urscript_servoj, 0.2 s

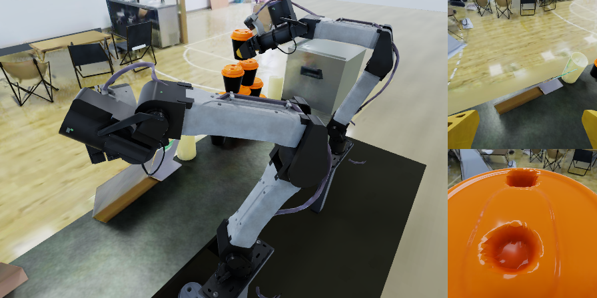R joints 11 74 77 -29 -2 -1, 400 -229 346, 88 19 -44, 22 -98 0, 64. L joints 47 64 77 -67 57 49, 258 379 343, 83 -34 -45, -37 -93 1, 93. Camera -196 606 663, 51 -61 -61, -77 -64 0
servoj([0.1839, 1.2988, 1.3485, -0.5075, -0.0263, -0.0188]) # right
rq_move(82) # right
servoj([0.8141, 1.1212, 1.3418, -1.1741, 0.9983, 0.8492]) # left
rq_move(3) # left

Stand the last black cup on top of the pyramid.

servoj([0.1871, 1.3087, 1.3187, -0.4792, -0.0228, -0.0181]) # right
rq_move(85) # right
rq_move(0) # left
